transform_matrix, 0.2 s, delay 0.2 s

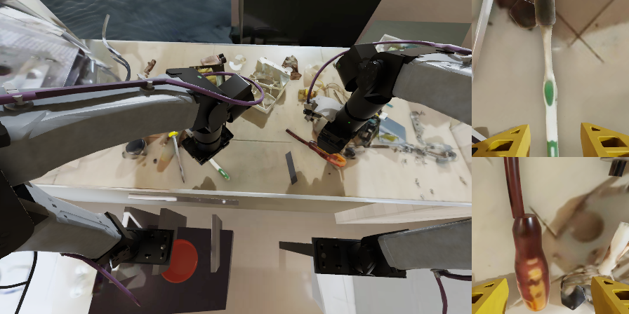R 289 -225 63, 3 -1 -100, 80 -59 3, 56. L 237 101 61, 11 12 -99, 71 -70 -1, 32. Camera 28 18 540, 37 2 -93, 5 -100 0
right matrix: 0.594 0.804 0.028 0.289 0.804 -0.594 -0.015 -0.225 0.004 0.031 -1.000 0.063; gripper: 0.056
left matrix: 0.693 0.711 0.114 0.237 0.701 -0.703 0.124 0.101 0.169 -0.006 -0.986 0.061; gripper: 0.032

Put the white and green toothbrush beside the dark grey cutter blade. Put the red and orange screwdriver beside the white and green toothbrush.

right matrix: 0.597 0.802 0.000 0.278 0.802 -0.597 -0.003 -0.226 -0.003 0.002 -1.000 0.069; gripper: 0.058
